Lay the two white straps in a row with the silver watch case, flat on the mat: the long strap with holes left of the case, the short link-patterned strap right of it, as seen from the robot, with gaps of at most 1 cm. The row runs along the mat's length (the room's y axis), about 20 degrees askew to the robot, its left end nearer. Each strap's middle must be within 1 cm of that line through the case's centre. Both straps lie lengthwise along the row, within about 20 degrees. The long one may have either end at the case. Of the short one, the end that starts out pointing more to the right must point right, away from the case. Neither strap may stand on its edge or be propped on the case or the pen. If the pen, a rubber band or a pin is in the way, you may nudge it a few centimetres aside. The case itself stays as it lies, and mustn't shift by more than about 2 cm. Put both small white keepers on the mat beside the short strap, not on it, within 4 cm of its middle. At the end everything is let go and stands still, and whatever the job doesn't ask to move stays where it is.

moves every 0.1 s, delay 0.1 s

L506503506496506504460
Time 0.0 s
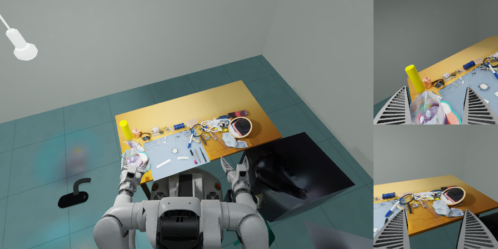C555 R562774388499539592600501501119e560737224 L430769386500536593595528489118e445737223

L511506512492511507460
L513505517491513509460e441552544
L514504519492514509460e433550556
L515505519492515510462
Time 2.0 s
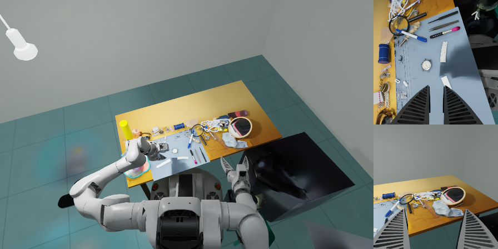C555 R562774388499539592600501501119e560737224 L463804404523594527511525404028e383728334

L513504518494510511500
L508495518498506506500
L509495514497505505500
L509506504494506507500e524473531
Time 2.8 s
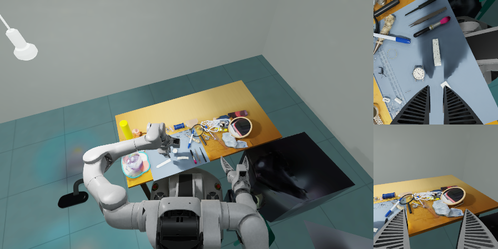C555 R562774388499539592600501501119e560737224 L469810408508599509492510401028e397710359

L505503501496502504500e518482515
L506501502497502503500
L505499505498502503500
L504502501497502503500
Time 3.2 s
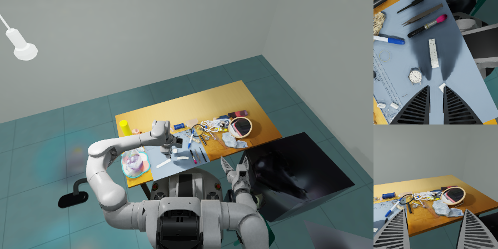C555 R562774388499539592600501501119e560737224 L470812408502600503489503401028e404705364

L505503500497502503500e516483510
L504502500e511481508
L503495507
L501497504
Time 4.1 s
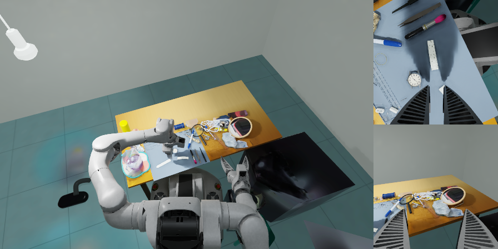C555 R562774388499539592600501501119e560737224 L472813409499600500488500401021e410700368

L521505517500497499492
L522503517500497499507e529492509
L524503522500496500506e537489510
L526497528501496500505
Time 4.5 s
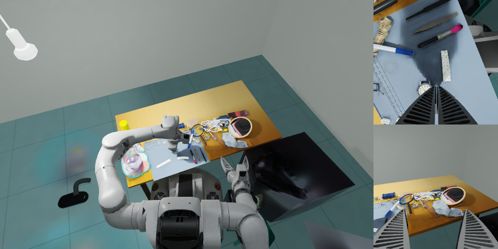C555 R562774388499539592600501501119e560737224 L480816418499600500494500400002e423700371

L528500526500496500500
L529503524500495500500
L523502516500496499500
L515506506e524493500
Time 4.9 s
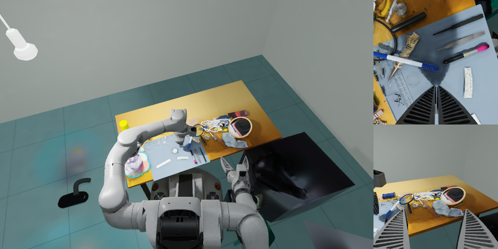C555 R562774388499539592600501501119e560737224 L489816427499600500500500400002e436699373

L509510502e519494500
L509504507
L509504505
L510503503
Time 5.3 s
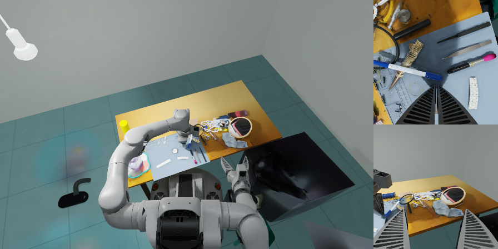C555 R562774388499539592600501501119e560737224 L493819429500600500501500400002e444698373

L512502503
L513501503e523496496
L512501504e524495496
L500500500
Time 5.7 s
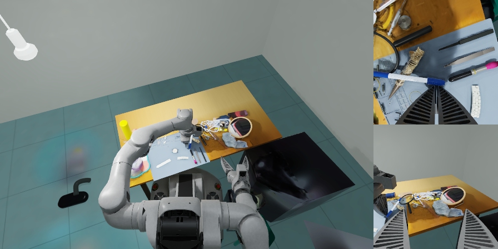C555 R562774388499539592600501501119e560737224 L496820429500600499501499400002e450698372

L500500500500500500500
L497499499
hold
hold
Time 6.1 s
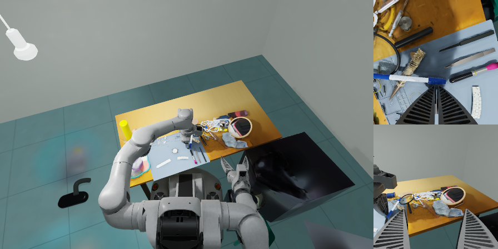C555 R562774388499539592600501501119e560737224 L497820429500600499501499400002e451697372

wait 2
L501498501
L502496502501501500500
L505497503
L506499504
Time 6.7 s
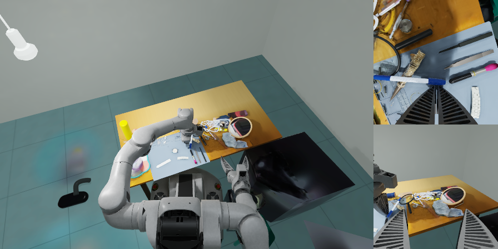C555 R562774388499539592600501501119e560737224 L498819430500600499501499400002e452697372

L503497503
L498495500e502492500
L494490499e495487501
L494483502
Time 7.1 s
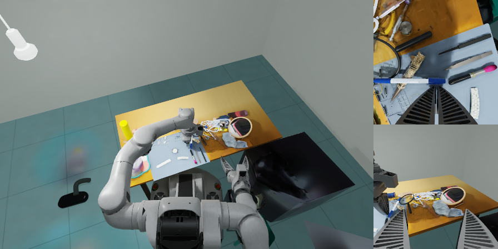C555 R562774388499539592600501501119e560737224 L498817429500600499500499400002e452695372

L494488502
L496496501
hold
hold
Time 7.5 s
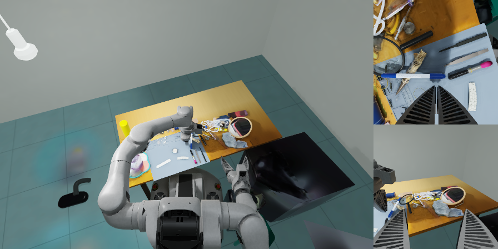C555 R562774388499539592600501501119e560737224 L497815430500600500500500400002e450692373

hold
L495500486500499500527
L491500472500498500527
L488499468500498501515
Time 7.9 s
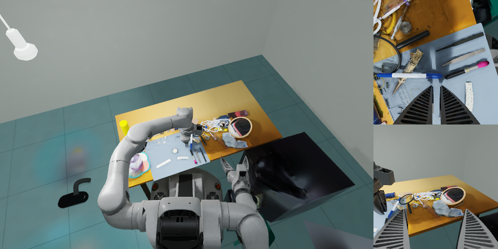C555 R562774388499539592600501501119e560737224 L496815424500600500501500400026e446692373

L490499480
L493500484
L494500484
L494501482500499500500
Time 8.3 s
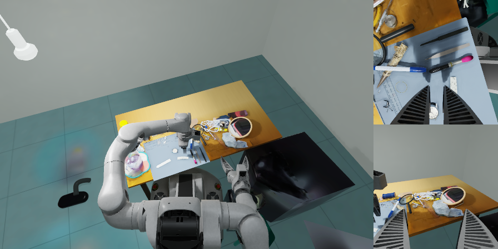C555 R562774388499539592600501501119e560737224 L493814416499600500502500400027e437691374

L495502486
L496502488
L497501490e496494500
L497501492e498492500
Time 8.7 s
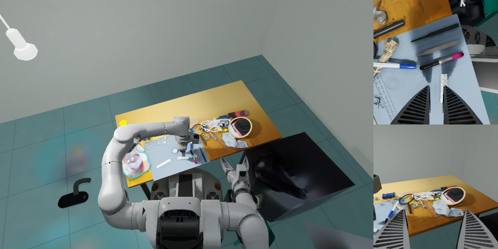C555 R562774388499539592600501501119e560737224 L491815412499600500503500400027e433692374

L498499498
L499499497
L499500495500499500500
L498500495
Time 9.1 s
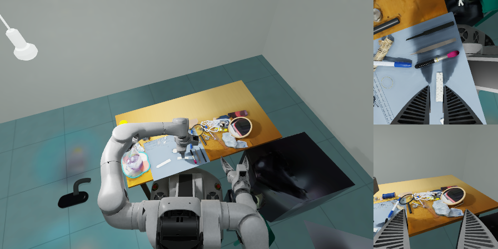C555 R562774388499539592600501501119e560737224 L491815410499600501503501400027e432690373

L499501495e500492500
L499501497e502491500
L502498503
L502499502
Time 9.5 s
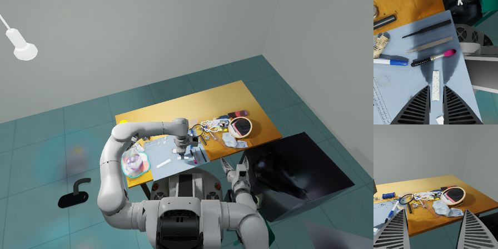C555 R562774388499539592600501501119e560737224 L490815408499600500504500400027e432689373

hold
hold
L501504501
L501506500
L500508499
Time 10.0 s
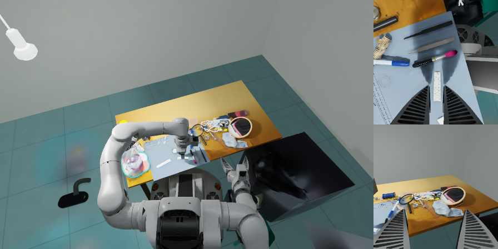C555 R562774388499539592600501501119e560737224 L490815408499600500504500400027e433689373

L500507500
L500507500e505494500
L500506501e506492500
L502502504
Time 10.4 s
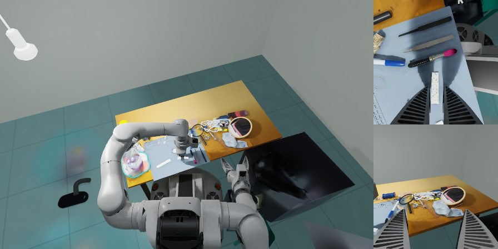C555 R562774388499539592600501501119e560737224 L490819408499600500504500400027e434689373

L502502503
L501502500
hold
hold
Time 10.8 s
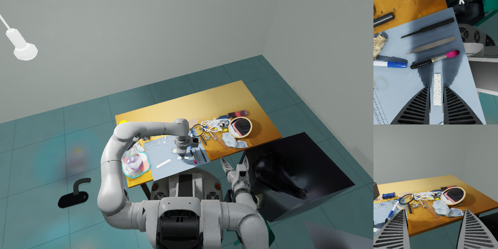C555 R562774388499539592600501501119e560737224 L490819409499600500504500400027e435688373

hold
L500501499500501499483
L500500500500501499483
L499500500500500500491
hold
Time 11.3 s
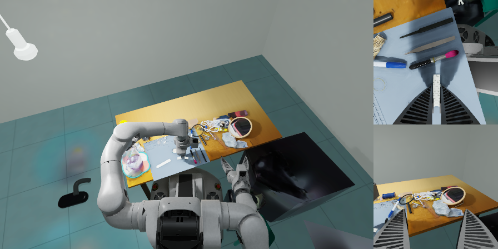C555 R562774388499539592600501501119e560737224 L491819408500600500503500400014e434688373

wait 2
L499496501500500500506
L499493500
L500488500
L501484500e503483498
L501488500e503485499
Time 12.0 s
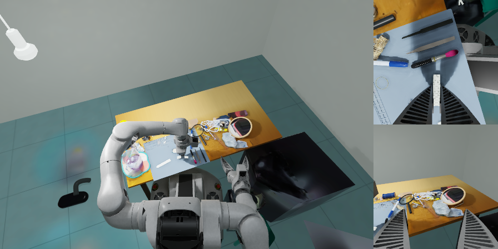C555 R562774388499539592600501501119e560737224 L490816408499600499504499400014e434686373

L502494503
L502499500
L502500499
L502500499
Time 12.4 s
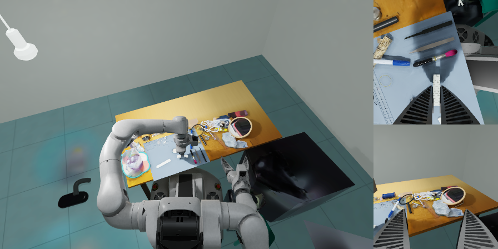C555 R562774388499539592600501501119e560737224 L490814409500600500503500400014e435684373

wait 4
L501497511500494500500
L503495523500488500500
L504498530500485500500
L504503528499486500500
L503504519499490501500e526501498
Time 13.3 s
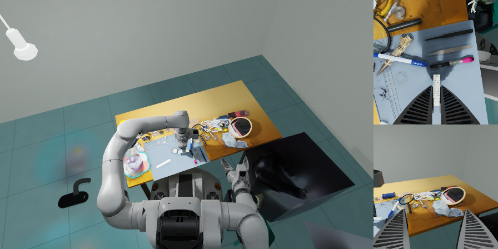C555 R562774388499539592600501501119e560737224 L492813419500600500521500402014e441685373

L503503517500492501500e525501497
L505501518501492500500
L503502516500492500500
L502504510499494500500
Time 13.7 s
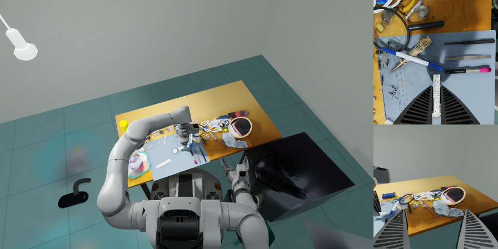C555 R562774388499539592600501501119e560737224 L493814426500600500533500405014e450686372

L501503506
L500504503
L499506501e505498499
L498507501e506498499
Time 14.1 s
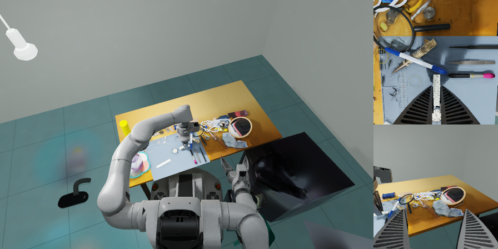C555 R562774388499539592600501501119e560737224 L493816427499600499535499406014e453688372

L501503503
L501503503
L499505501
L498506499
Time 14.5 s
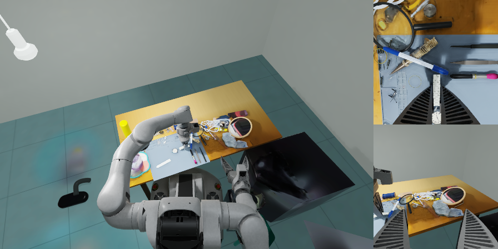C555 R562774388499539592600501501119e560737224 L493818427500600499535500406014e455688371

L497505499
L498503499
hold
hold
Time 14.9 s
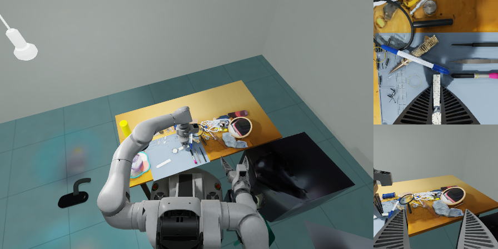C555 R562774388499539592600501501119e560737224 L492819427499600500535500406014e455689371

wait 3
L500499500500500500515
L500499500500500500515
L500494501500500500511
L500489501
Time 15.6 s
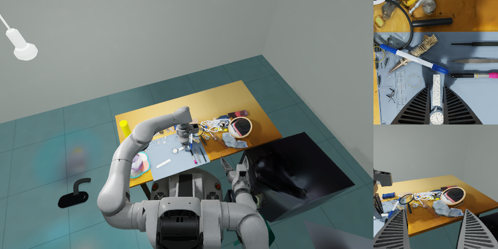C555 R562774388499539592600501501119e560737224 L492819427499600500535500406026e454688372

L489488491500497500500
L477490480500495500500
L471493481500495501500
L469497481500495501500e464487501
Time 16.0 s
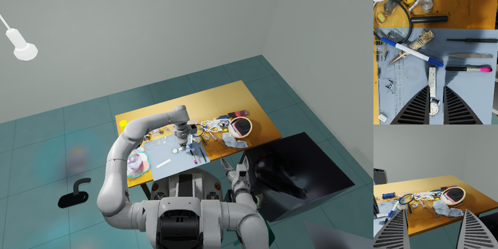C555 R562774388499539592600501501119e560737224 L487814422500600500538500408027e442685373

L468500478500495501500e465487499
L468497481501496500500
L477497487500497500500
L475499484499496501500
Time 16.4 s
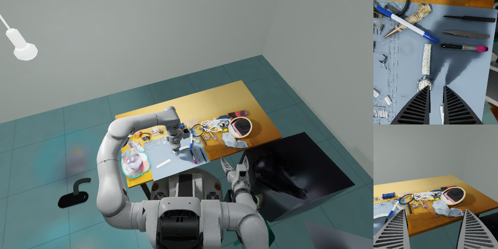C555 R562774388499539592600501501119e560737224 L477815413500600500544500410027e429682372

L474500479500496501500e473490494
L471501477500496501500e473487492
L478497488501497499500
L483497491501497499500
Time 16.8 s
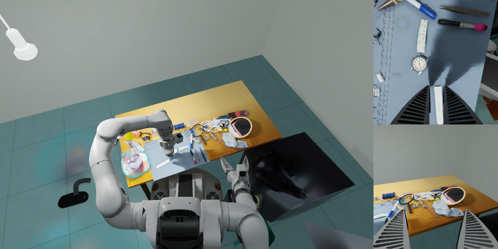C555 R562774388499539592600501501119e560737224 L468815405500600500548500412027e420679370

L485499490e490488495
L488500491500498500500e497486496
L493496497501498500500
L493497498
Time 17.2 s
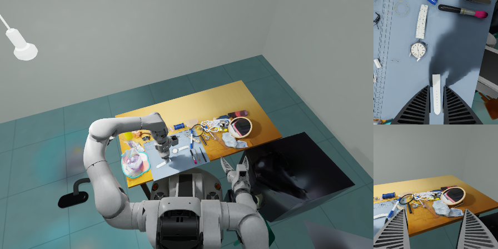C555 R562774388499539592600501501119e560737224 L463815401500600500551500414027e415676368

L493499496
L494500497500499500500e501491498
L495500497e503489498
L498497499501499500500
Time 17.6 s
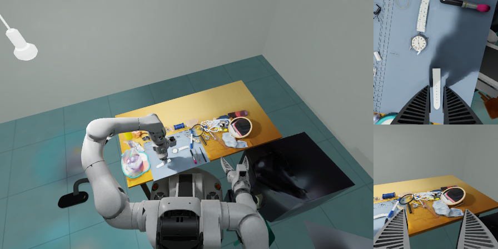C555 R562774388499539592600501501119e560737224 L460816400499600499552500414027e414674367

L497498497
L496499498
L497499499
Le503495500
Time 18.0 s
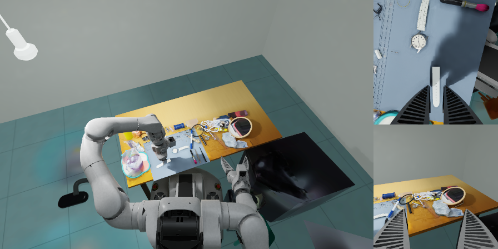C555 R562774388499539592600501501119e560737224 L460815399500600500552500415027e414672367

Le504496500
L502498501
hold
hold
